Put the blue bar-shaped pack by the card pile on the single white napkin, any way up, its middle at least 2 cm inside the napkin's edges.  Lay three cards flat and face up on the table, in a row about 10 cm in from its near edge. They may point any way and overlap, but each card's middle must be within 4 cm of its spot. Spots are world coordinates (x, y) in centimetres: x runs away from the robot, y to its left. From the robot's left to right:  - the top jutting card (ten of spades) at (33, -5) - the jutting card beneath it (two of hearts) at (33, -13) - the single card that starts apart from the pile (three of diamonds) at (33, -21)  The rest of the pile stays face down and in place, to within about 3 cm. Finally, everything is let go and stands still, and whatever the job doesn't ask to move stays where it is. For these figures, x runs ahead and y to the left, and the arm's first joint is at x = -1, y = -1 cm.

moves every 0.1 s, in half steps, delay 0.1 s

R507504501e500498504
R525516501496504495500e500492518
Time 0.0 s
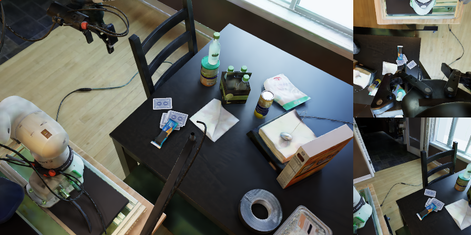C557 R442678434503600491419508558088e369625345

R553536504491508491500e500486542
R590562504486514485500e501476568
R624588496480518481500e507468599
R649612487474518479500e522464620
R665636475470518479500e541464633
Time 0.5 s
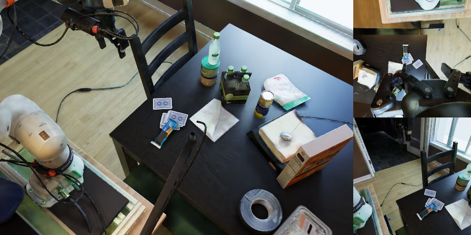C557 R456689434510598483424518562088e372622355

R672656460469514482500e564466640
R667676447470510488500e590472637
R654694433475506494500e615480625
R634708427482502500500e637488606
R607718427490498507500e653500580
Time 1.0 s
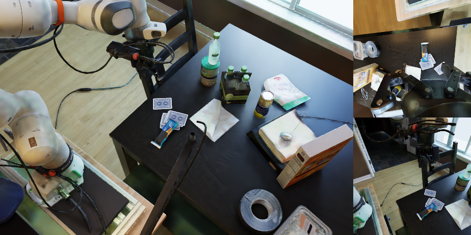C557 R482717425516593467429534562088e383617375

R575722433501494511500e663510553
R544716448511494515500e666518523
R518704467521494517500e662528496
R496682487528494518500e652534474
R480656505535494517500e637538453
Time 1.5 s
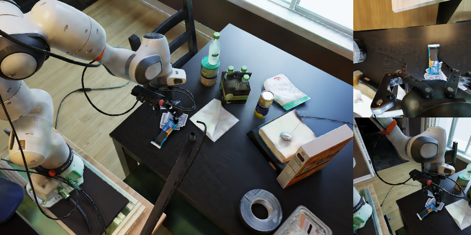C557 R493761412508595471424525560088e412619382

R474628524542496513500e621540433
R469602537545500512500e603540424
R472574544542502509500e582536426
R479546543534502506500e559530439
R486526536525502501500e538522455
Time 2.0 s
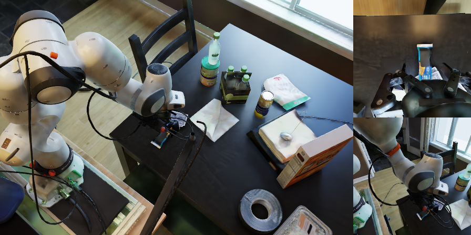C557 R487780416500600494422504562088e430625374

R493510523515502499500e520512473
R499502512508502498500
R501498506
R504496503
R504496503
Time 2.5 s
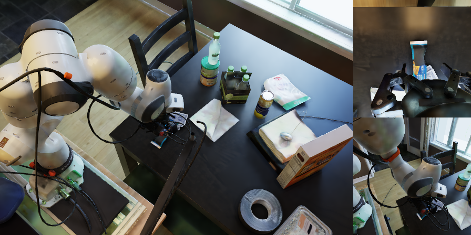C557 R486782419499600500422499562088e434627369

R504496500
R504496498
hold
hold
hold
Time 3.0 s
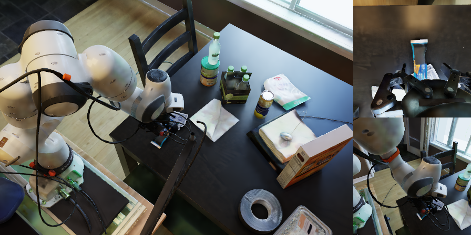C557 R487781419500600501422499563088e434627369

hold
hold
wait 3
R503518496500498500478
R504532494500496500478
R504536494500496500481
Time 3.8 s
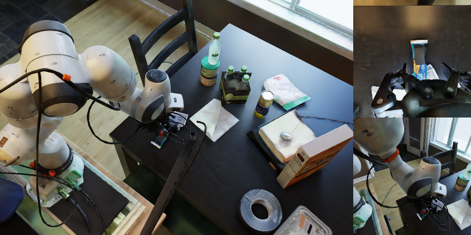C557 R487782419500600500422500562081e434628369

R502542499501496502491
R504540505
R510538506
R512534507
R512532507501498502500
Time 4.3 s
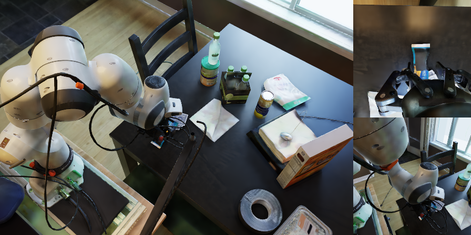C557 R486788417500600501421500561066e439631368

R512530506
R512530506
R512528506
R512524506
R512518506
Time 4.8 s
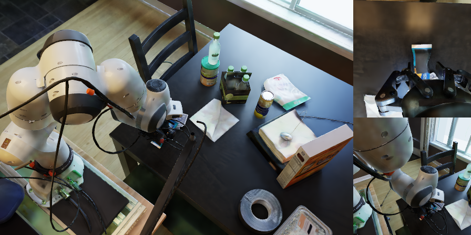C557 R486791418500600501420499560066e442633367

R511514504
R512510503
R512510503
R512510501
R508508503
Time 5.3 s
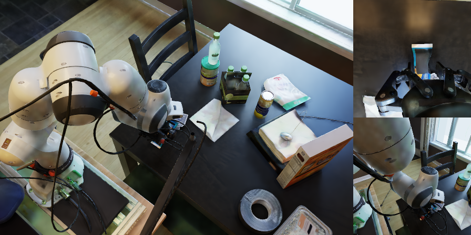C557 R486792418500600501420499560066e444634368

R505506502
R503504501
hold
hold
hold
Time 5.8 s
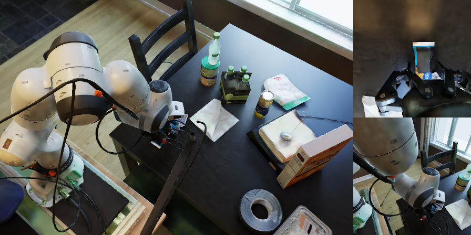C557 R487793418500600501420499560066e445635368

hold
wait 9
R499498498497500499460
R499498498497500499460
R500498500499500498460
R500498500500500500460
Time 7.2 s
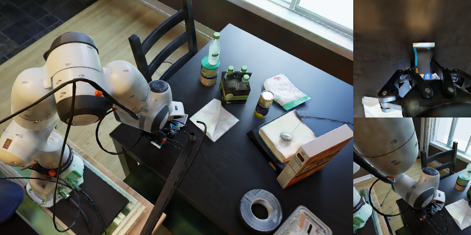C557 R487793418500600501420499560049e445635368

R500498500500498500460
R500498500500498500460
R500498500500500500460
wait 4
R500486500
R498474501
R498452501
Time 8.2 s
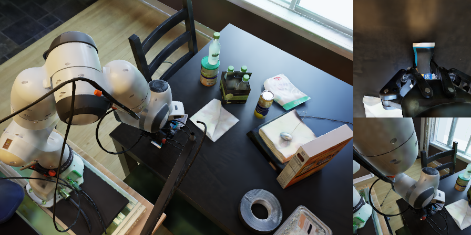C557 R488792419500600501420500560044e443634368

R496434495
R495424489
R492420484
R491442480
R491466480
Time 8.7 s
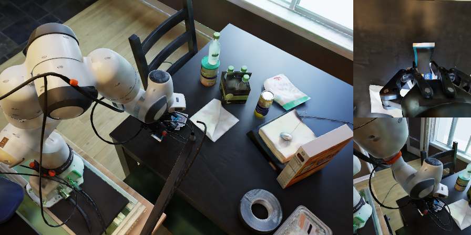C557 R488781420500600501421499561044e436629368

R491486482
R494496487
R497498493
R500498496
hold
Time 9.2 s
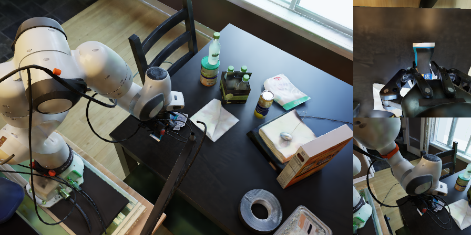C557 R487778418500600500420500560044e431626369

hold
hold
hold
hold
hold
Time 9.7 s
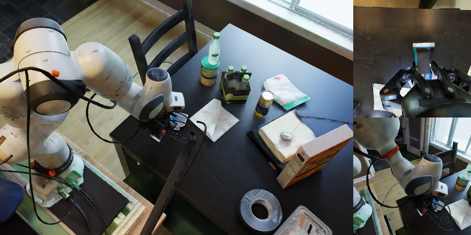C557 R487778418500600501420499560044e431626369

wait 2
R528500513500512500490
R556498524500524500490
R571498533500530500490
R584502542501536502490
R589508548502540504490
R584514546500540504490
R587518547501542506490
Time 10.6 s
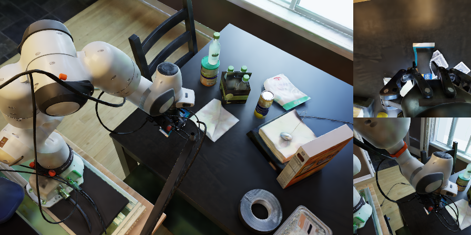C557 R499775422502600501432501573044e435628369

R589522548501544506490
R585522544501542506490
R588526545500542504490
R590530544498544505490
R584532542498540505490
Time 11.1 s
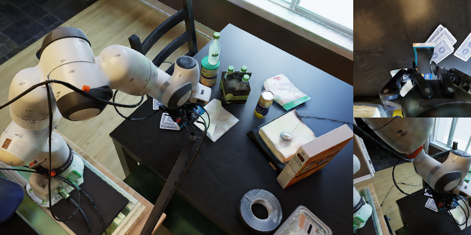C557 R516775430502600502453500588044e445635371

R589538542498542505490
R589542542498542505490
R584544537498540505490
R573554532496534506490
R560560524496526506490
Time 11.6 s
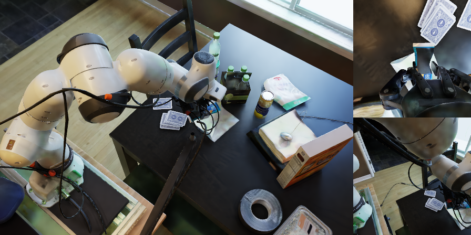C557 R530777437502600503473498596044e453643374

R549562519496520506490
R538558515495516504490
R531554510495514504490
R525548506493512503490
R521544503493510503490
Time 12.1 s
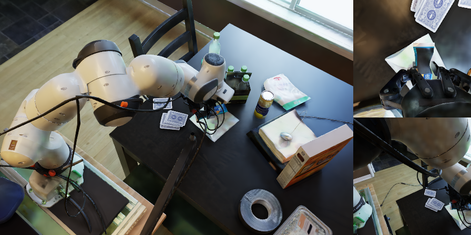C557 R536781440501600504480497598044e459650376

R519540502493508503490
R513542500493508503490
R509546496493506503490
R506546495492506502490
R504540494492506502520
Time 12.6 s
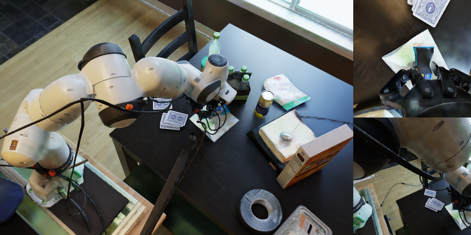C557 R538784441501600504482496598044e461653377

R504536494492504502520
R504530494492504502520
R506530493492504502514
R503530492492504502505
R504528494494504501500
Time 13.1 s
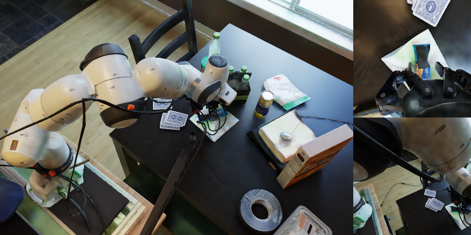C557 R538786441500600503483497598064e462654378

R503522496
R503512496
R503502496
R501496497
R499494498
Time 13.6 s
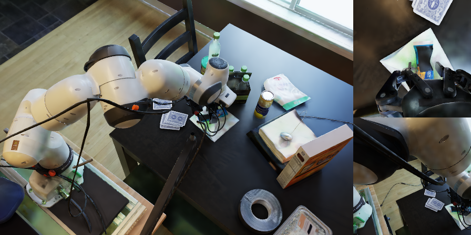C557 R539789440500600501484499599064e463657380

R497494499
R497496499
R497496499
R497496499
R497496499
R497496499
R497496499
R497496499
R496496500
R496496500
R496498500
R495498498
R495500498
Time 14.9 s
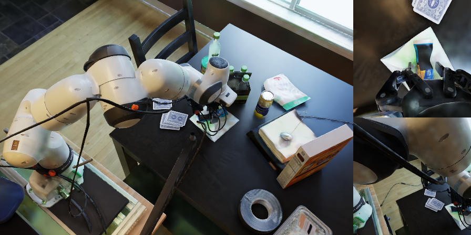C557 R539789440500600501484499599064e463656380

R495500498
hold
hold
hold
R502470499
R502440499
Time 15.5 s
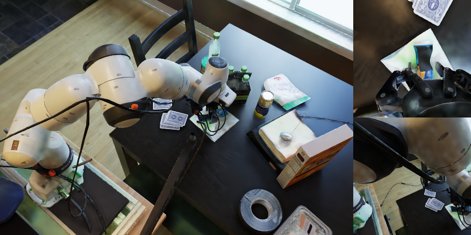C557 R538789440500600500484500599064e462655379

R472432498
R441434497
R429452496
R415474494501514502506
R410490496503528501506
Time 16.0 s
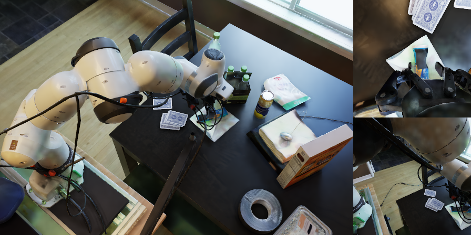C557 R533779440500600499484501599065e457648378

R406504498504540500505
R402512500504546500500
R411516498504546498500
R426516498504542498500
R442514499503536496500
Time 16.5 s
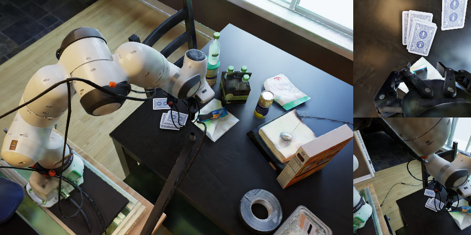C557 R515781439499600499507501600070e451641379

R468506502503524496500
R478508506505518496500
R488512508505516496500
R491516509505514496500
R494516510503512496500
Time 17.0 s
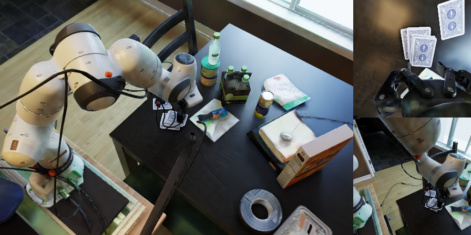C557 R507784438499600499522501598070e448638380

R497514512503510496500
R500512513503510496500
R500514513505510496500
R499514512505508496500
R503512512505506496500
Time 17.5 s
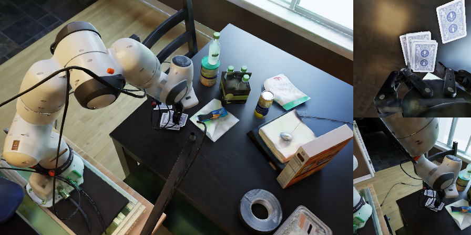C557 R504786438498600499527502596070e448638381

R508508512503504496500
R512504512
R513502514
R515502513
R515502513
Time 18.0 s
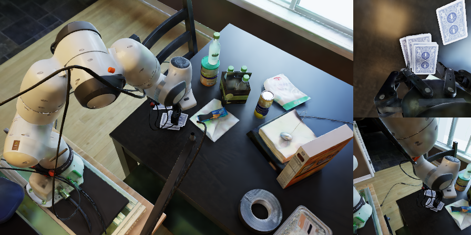C557 R503787438498600499529501596070e448638382

R514502511
R511502510
R510502506
R506502504
R504504503
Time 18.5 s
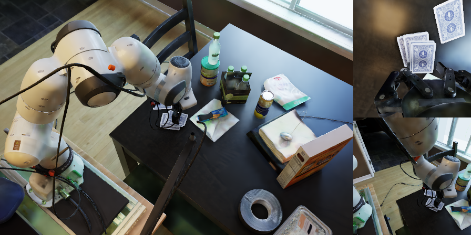C557 R504787439500600500529500596070e448638383

R501504502
R501504502
R499504503
R498504501
R498504501
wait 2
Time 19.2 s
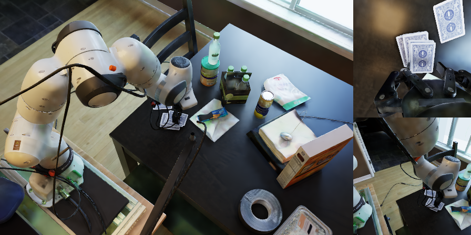C557 R504788439500600500529500596070e449639383

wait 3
R500504500
R500510500
R500516500
R500518500
R502518499
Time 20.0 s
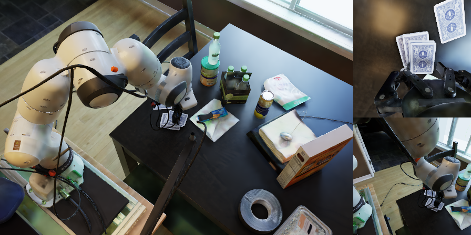C557 R504789439500600500529500596070e449640383

R503516501
R503510501
R502506504
R501504502
hold
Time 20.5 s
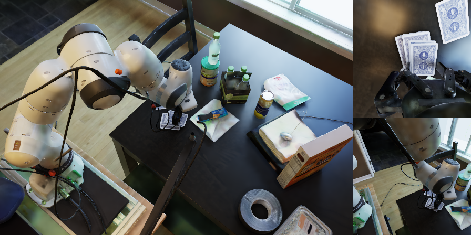C557 R504791439499600500529500596070e451641383

hold
hold
R501500502499500498494
R501500502499500498494
R500500500500500500495
hold
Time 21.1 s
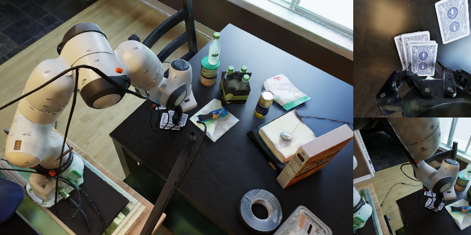C557 R504791440500600500529500596064e451641383

hold
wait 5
R499498498500500500493
R499498498500500500493
R499498498500500500495
hold
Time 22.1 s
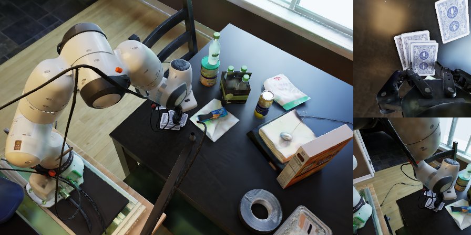C557 R505791439500600500529500596059e451641383

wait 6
R497488499
R497476499
R497462499
R497450499
R494456496
R490466494
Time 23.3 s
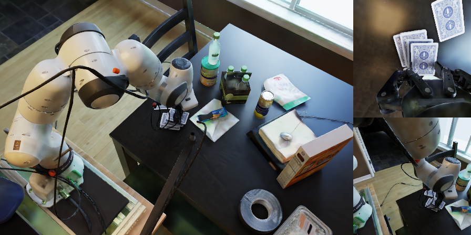C557 R506788440501600502530498595059e450640382

R488478493
R488486493
R488488494
R494488496
R496490497
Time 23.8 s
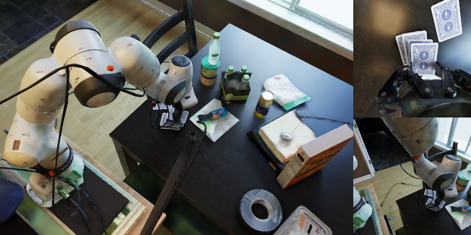C557 R505786440500600500529499596059e448638382

R499494498
hold
hold
hold
hold
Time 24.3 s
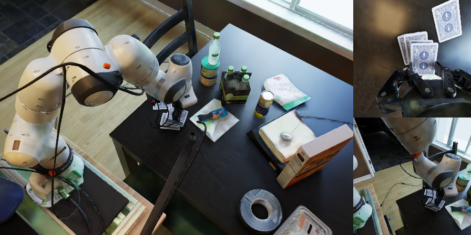C557 R504785439500600500529500596059e447637382

hold
R501502502500472500500
R501502502500444500500
R501502502500406500500
R504504500500380500500
R504508500502366499500
R505512502503364501500
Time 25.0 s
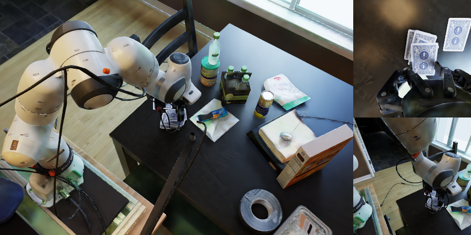C557 R504783439500600499474501597059e447637379

R485512505503388501500
R465512510503414501500
R449512513502434499500
R442512514502444499500
R457508512503460496500
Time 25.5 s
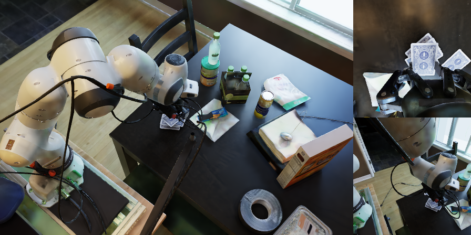C557 R498785439498600499426499567059e448638375

R469512510503468496500
R481512507505476496500
R486514507505478496500
R488514508506482495500
R491514509506484495500
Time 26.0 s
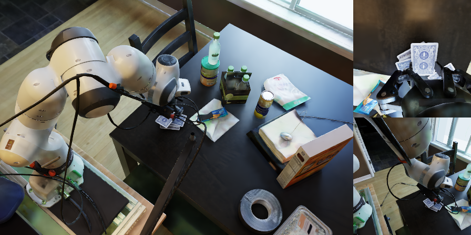C557 R492787440497600498416499554059e448637375

R495512509505488496500
R500516509505492496500
R507520510505494496500
R508520512506496495500
R509522514507498497500
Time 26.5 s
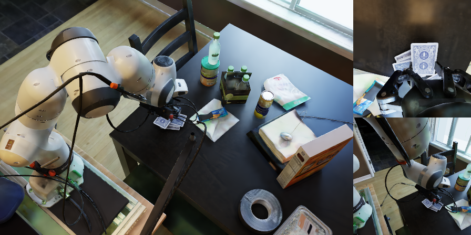C557 R490788439498600498413500550059e448638374

R507518514505500497512
R508516516505500497512
R509514518505500496511
R509512518505500496500
R509512518505500496500
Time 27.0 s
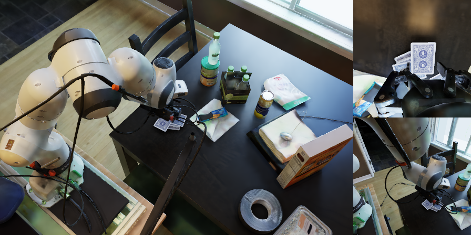C557 R490789439498600499413499550071e449638374

R508510516
R508508512
R508504507
R506502504
R504500503
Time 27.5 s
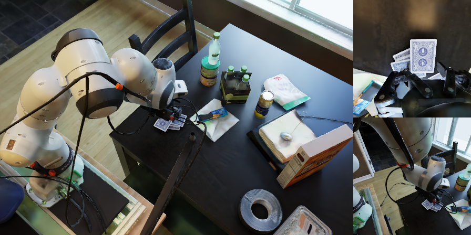C557 R491790441500600500413500550071e450639375

hold
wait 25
R501480497
R501462497
R496452495491500486500
R493450490483500473500
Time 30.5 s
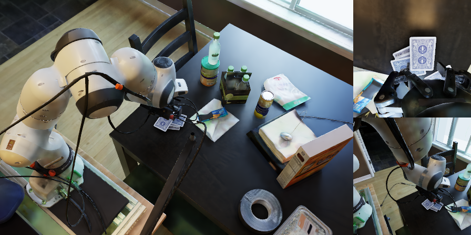C557 R491789442501600500413500550071e449638376

R481458487477500460460
R472464489471500454460
R468470489472500451460
R469474490471502449460
R472482489473502448467
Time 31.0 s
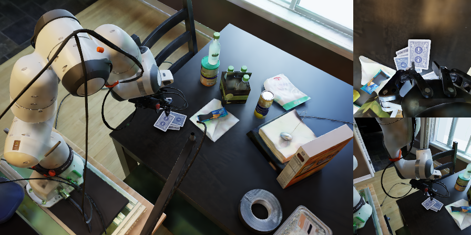C557 R486783442527595485417531546040e438631387

R472490489474502450476
R473498491475502452486
R472504491475502452495
R472514493475500452500
R471526496476500454500
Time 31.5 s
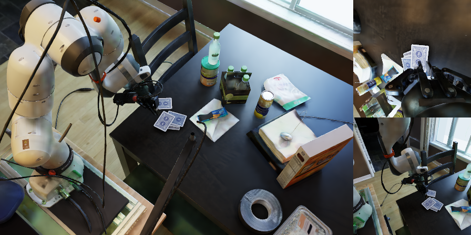C557 R480780440553579470431561539016e432630397

R479542497480500463500
R488550494485500474500
R500554496488502484500
R507550497490504489500
R508546498491504491500
